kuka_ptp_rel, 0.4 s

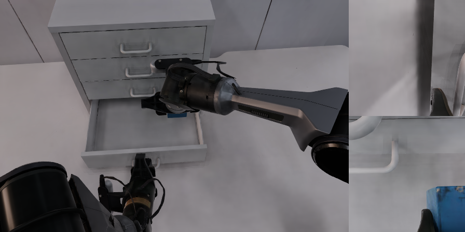R joints 47 120 -93 -34 53 67, 400 -18 149, 49 -4 -87, -5 -100 1, 50. L joints -67 119 -31 -62 -56 -86, 270 74 68, 83 -13 -55, 54 -4 84, 34. Camera 4 38 678, 56 -7 -82, -13 -99 0

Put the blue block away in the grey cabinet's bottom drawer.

R: PTP_REL {A1 0.90, A2 8.46, A3 -0.37, A4 -4.01, A5 -5.96, A6 7.06}
R: GRIP(8.6)
L: GRIP(34.1)
